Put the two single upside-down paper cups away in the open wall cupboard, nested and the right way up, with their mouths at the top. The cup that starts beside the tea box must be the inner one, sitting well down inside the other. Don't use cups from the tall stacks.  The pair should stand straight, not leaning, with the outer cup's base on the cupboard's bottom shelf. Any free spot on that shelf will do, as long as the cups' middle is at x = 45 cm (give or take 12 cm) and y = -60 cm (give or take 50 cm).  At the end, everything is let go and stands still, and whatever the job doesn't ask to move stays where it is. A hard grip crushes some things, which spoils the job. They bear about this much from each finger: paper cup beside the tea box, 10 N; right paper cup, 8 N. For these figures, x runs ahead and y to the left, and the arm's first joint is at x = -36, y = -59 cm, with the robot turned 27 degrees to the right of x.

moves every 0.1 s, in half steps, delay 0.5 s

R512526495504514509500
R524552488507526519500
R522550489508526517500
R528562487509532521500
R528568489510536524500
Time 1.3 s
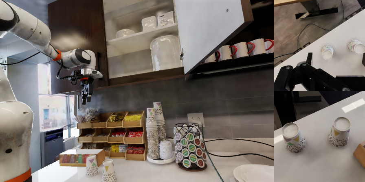C495 R425499448495598480439513578087e383426350

R519552493509530519500
R524560490511534522500
R525566490512538524500
R518550495509530519500
R525558490509534521500
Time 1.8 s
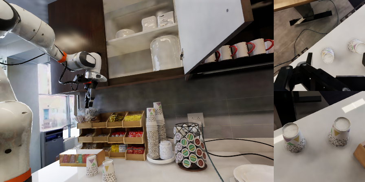C495 R429507445484597484448506585087e384426351

R527564491511538522500
R520550495510530517500
R525558490509534521500
R527564491512536524500
R522548496509528519500
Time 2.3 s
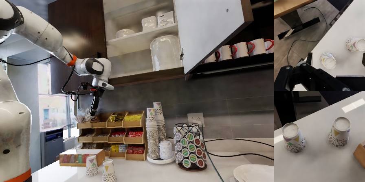C495 R434519443469595493465496594087e387425352

R529558492511532522500
R531564492513534522500
R524550496512528518500
R529558492511530520500
R534564491513534522500
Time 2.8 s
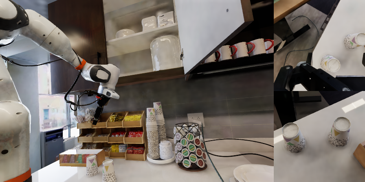C495 R439529440458590505486488598087e391425354

R526550495510528517500
R531560492511530522500
R534566491512534524500
R528550495510528517500
R533562493511532520500
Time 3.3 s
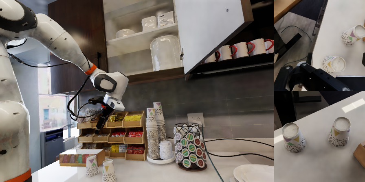C495 R444540438449584518506483598087e398425358

R535568495511536522500
R528552497510528517500
R528564495509530519500
R532572498511536522500
R527554501510528517500
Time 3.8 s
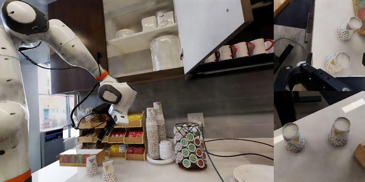C495 R448551436443576532527480594087e407426363

R529566500509532519500
R531574502511536522500
R527556507508528517500
R529568508509530519500
R530576512511534522500
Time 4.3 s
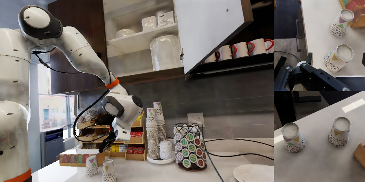C495 R452562435442566547547480586087e418429368

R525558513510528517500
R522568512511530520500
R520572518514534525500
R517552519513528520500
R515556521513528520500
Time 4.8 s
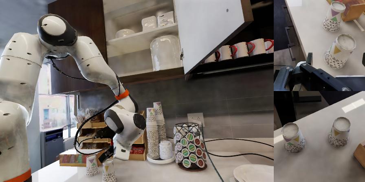C495 R455574434445557560565484574087e430435374

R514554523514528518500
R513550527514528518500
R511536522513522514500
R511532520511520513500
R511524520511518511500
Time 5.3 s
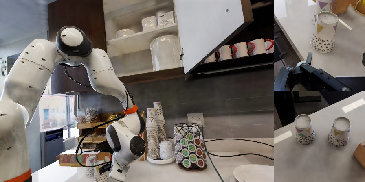C495 R456587435451549572579490560087e443444379

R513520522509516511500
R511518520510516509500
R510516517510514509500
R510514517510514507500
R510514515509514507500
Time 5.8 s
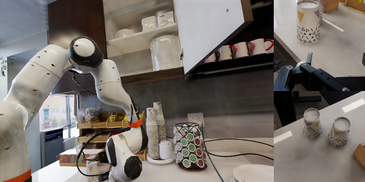C495 R456596437457542580587496549087e452452381

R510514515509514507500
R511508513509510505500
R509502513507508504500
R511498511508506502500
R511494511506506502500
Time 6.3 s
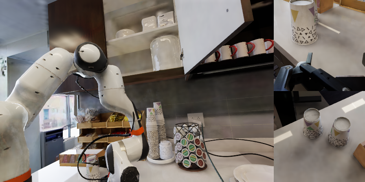C495 R456600438461538584591499542087e456457382

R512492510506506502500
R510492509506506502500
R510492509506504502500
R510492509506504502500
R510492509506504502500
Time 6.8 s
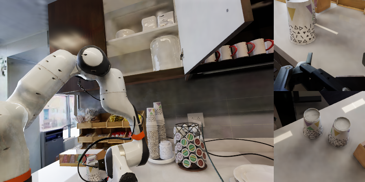C495 R456603439463537585592501540087e458460382

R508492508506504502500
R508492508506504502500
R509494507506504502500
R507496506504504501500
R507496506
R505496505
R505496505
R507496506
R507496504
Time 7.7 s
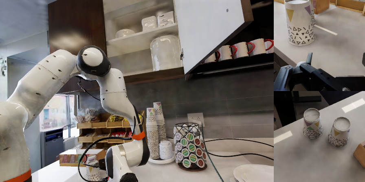C495 R457602440463536586592500539087e458460382

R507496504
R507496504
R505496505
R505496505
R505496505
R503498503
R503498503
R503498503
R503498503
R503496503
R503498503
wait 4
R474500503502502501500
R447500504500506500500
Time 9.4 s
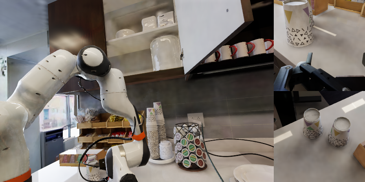C495 R457602440464535587593501538087e458461382

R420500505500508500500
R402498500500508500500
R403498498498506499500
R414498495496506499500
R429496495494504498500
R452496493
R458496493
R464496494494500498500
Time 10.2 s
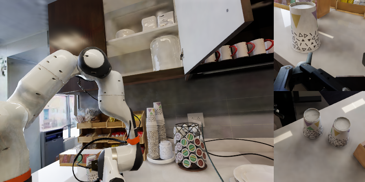C495 R448602442468532589594500534087e458461382

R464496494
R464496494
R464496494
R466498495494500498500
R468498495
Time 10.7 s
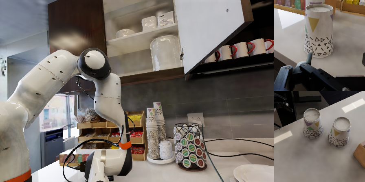C495 R438602443471532590595500530087e458461383

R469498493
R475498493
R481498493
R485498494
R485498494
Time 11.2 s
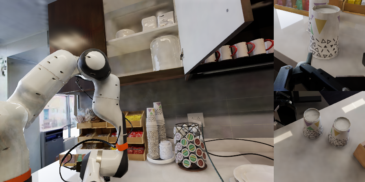C495 R434602443473532591596500529087e458461384

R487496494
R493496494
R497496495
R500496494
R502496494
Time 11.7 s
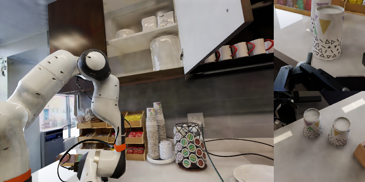C495 R432602443473532591596500528087e457461384

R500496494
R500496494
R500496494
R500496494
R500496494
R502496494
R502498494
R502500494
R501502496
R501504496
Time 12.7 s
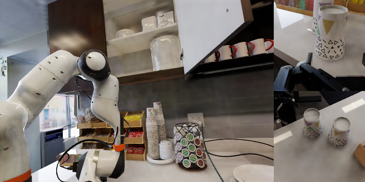C495 R430602443473533590596501529087e457461385

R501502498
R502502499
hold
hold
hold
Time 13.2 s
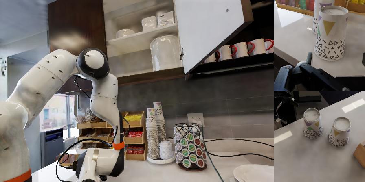C495 R430601442472534590596500529087e456459385

hold
R493504527
R484506558
R482506559
R475508576
R476510578
R483510570
R484514566
R488518559
R489522553
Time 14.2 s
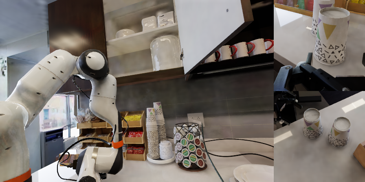C495 R429601448473534590596499529087e454459388

R493522540
R493528533
R494530529
R494532528
R494530528
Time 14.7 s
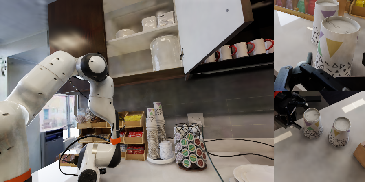C495 R425601459473535590595498530087e451459393

R493532527501500504491
R493532525501500502491
R494532523501500502493
R495530519
R495524517
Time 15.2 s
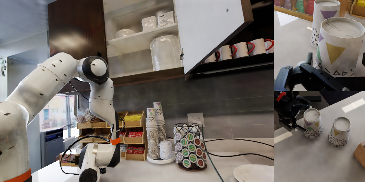C495 R424603463473535590596499530087e451461396

R498520514
R498518514
R499516512
R497516512
R497518512
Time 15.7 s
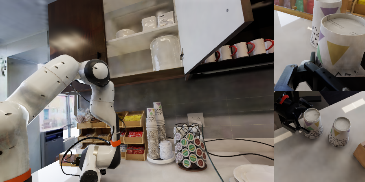C495 R424605465472535590595500530078e452464397

R497518512
R497518512
R497516512
R497516512
R497516510
R498514508
R498512506
R498510506
R498510506
